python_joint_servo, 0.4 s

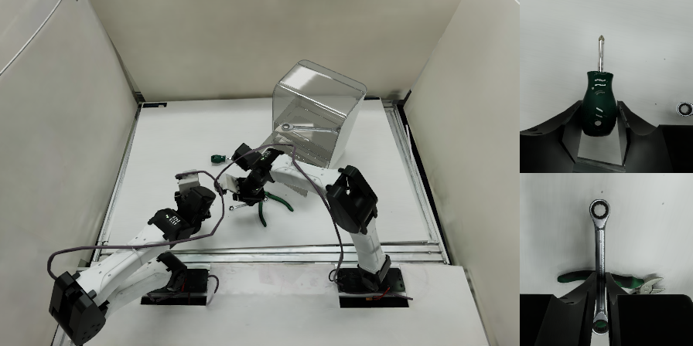R joints 52 119 96 -49 -22 -45, 241 74 77, -12 45 -88, 98 20 -3, 9. L joints -39 48 31 -37 -37 -39, 211 243 111, 75 18 -64, 23 -97 -1, 34. Camera -184 13 956, 53 2 -85, 0 -100 -3
right.servo_j([0.902, 2.069, 1.673, -0.862, -0.390, -0.787])
right.gripper.move(0.009)
left.servo_j([-0.673, 0.834, 0.537, -0.643, -0.639, -0.677])
left.gripper.move(0.034)

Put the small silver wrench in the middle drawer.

right.servo_j([0.903, 2.033, 1.688, -0.868, -0.391, -0.786])
right.gripper.move(0.000)
left.gripper.move(0.000)
